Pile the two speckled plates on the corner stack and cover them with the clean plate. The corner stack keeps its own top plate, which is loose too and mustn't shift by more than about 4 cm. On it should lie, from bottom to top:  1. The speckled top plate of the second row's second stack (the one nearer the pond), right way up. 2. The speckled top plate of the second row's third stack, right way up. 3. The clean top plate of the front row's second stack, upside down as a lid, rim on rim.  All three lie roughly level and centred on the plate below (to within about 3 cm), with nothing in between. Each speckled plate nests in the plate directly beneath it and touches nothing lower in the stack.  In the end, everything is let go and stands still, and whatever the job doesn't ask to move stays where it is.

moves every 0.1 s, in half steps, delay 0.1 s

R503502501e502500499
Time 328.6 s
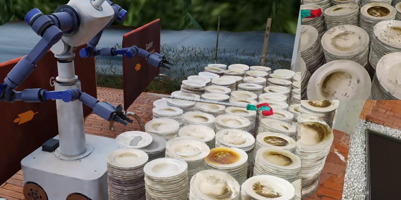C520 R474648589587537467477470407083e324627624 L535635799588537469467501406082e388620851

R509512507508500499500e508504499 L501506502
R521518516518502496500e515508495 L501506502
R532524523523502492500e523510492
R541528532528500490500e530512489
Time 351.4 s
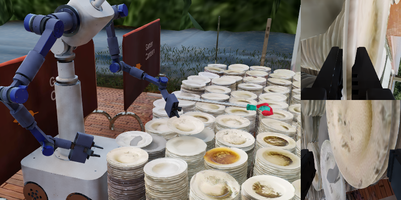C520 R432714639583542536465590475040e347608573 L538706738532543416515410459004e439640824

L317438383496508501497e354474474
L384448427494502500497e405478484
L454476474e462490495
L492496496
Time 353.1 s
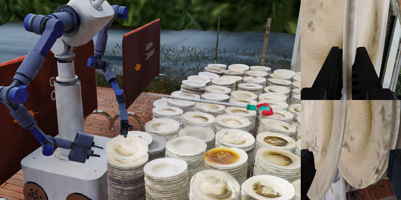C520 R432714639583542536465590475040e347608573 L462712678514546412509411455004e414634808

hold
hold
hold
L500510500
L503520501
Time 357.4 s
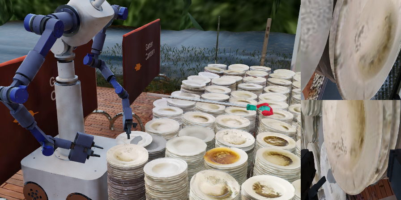C520 R432714639583542536465590475040e347608573 L467716693513560421514420442064e406632809

L571464678500494506500e477498583
L568444686e476494585
L559424681499502496500e476490581
L546416662497506492500e480488573
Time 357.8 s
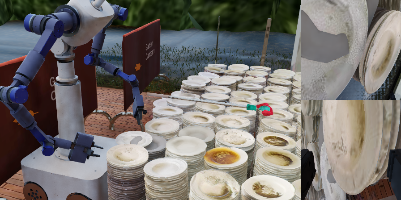C520 R432714639583542536465590475040e347608573 L483706734513561422520421442064e401631828

L532414640498508490500e483486564
L518428602498508490500e486486550
L507456559500504494500e491492529
L502484523e496496512
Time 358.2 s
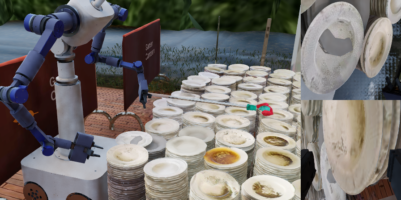C520 R432714639583542536465590475040e347608573 L490690760514559420512419442064e397629840

L499498504
hold
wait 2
R500506513e501510508
R503518548503502497500e500534536
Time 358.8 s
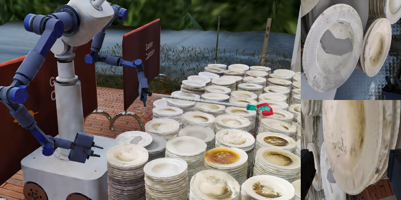C520 R432714639583542536465590475040e347610575 L490689761514559420511419442064e397628841

R502530595506506494500e497562573
R502536635509508495500e494578606
R505532660511510494500e492580631
R503526678511514494500e493576650
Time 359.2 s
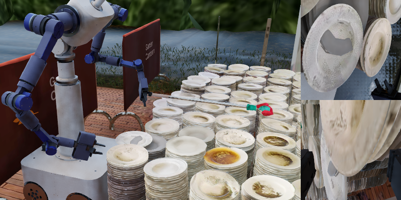C520 R432719656586539534467592479040e346619587 L490689761514559420511419442064e397628841

R501514678509514497500e496560653
R501502661508512499500e497542639
R503496625507510502500e498524611
R502496576504506501500e499512568
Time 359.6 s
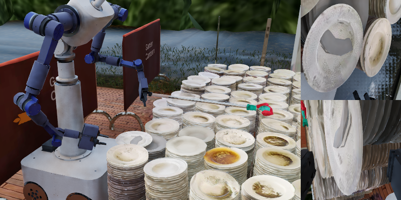C520 R433723691590534528468594488040e345632617 L490689761514559420511419442064e397628841

R500498530e501504527
R500500506
hold
hold
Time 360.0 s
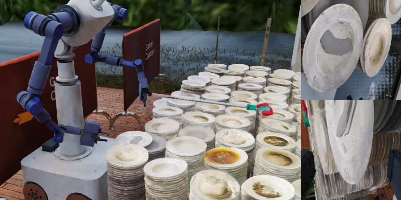C520 R433722701590534526468594491040e346634626 L490689761514559420511419442064e397628841

hold
R510506503
R519512506
R524512508
R524514506
R524514506
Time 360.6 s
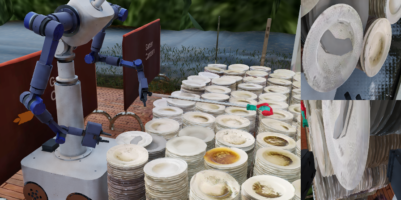C520 R436725702590534526468594490040e349635628 L490689761514559420511419442064e397628841

R526514508
R526514508
R517508505
R517504505
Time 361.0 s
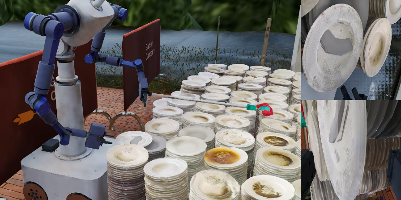C520 R441728703590534526468594490040e353636632 L490689761514559420511419442064e397628841

R522506507
R517504505
R517502505
R522504507
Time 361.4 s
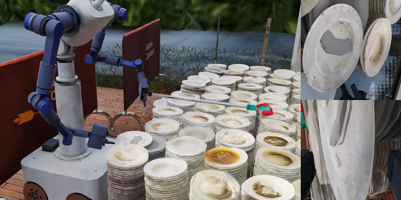C520 R444729704591534526468594490040e356637633 L490689761514559420511419442064e397628841

R519502506
R517502505
R519504506
R519504506
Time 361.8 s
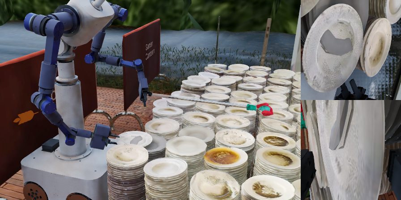C520 R448730705591534526468594490040e359638635 L490689761514559420511419442064e397628841

R515502505
R507504502500500500488
R502508499500500500488
R498510501500500500483
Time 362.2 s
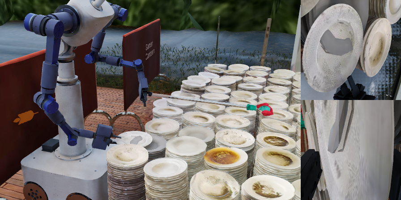C520 R450731706590534526468594490031e362638637 L490689761514559420511419442064e397628841

R498510501500500500488
R498510501502500499486
R498510501502500499491
R500506500500500500491
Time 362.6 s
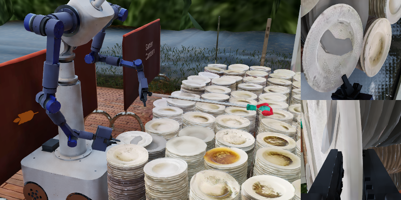C520 R450733706590534526467594491007e364638638 L490689761514559420511419442064e397628841

hold
hold
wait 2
R501498508
R500496517
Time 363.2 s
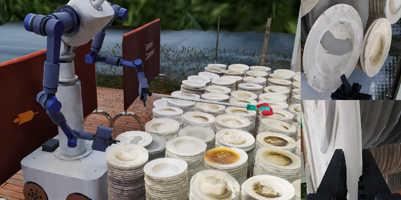C520 R450734706591533526468594490004e365638639 L490689761514559420511419442064e397628841

R499496522
R501494521
R500496513
R499488509
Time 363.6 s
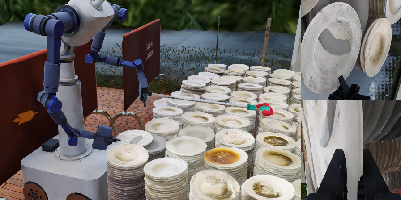C520 R450733709590534526467594490004e365638641 L490689761514559420511419442064e397628841

R500478511
R498482507
R499480503
R500474500
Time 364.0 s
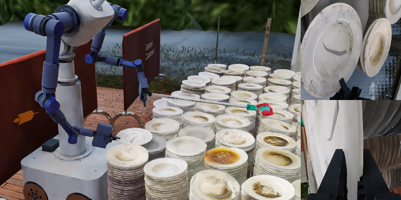C520 R450730711590535526467594491004e361638640 L490689761514559420511419442064e397628841

R500472500
R501472502
R500480500
R500490500
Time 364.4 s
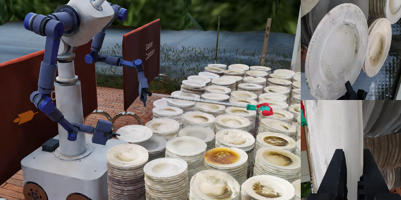C520 R450725711590535526467594491004e357637637 L490689761514559420511419442064e397628841

hold
hold
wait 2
R500494500497500499497e494500502
R497482503489496493497e480496503
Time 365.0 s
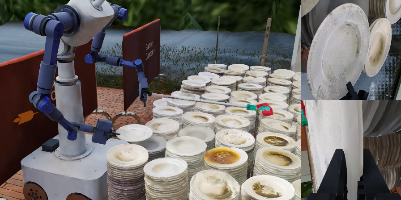C520 R450724711590534526467594490004e355637636 L490689761514559420511419442064e397628841

R495466504481492488497e463494503
R496450499472488480497e448490502
R498438488461486476497e434484500
R497436474448486474497e427480499
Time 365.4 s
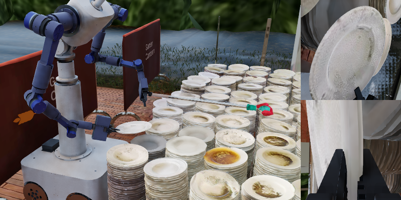C520 R450715711592529527479594471004e347635637 L490689761514559420511419442064e397628841

R493434458439486471497e421474499
R490436444432486470497e418468498
R489438434425486470497e420466497
R487444428421484471497e424462496
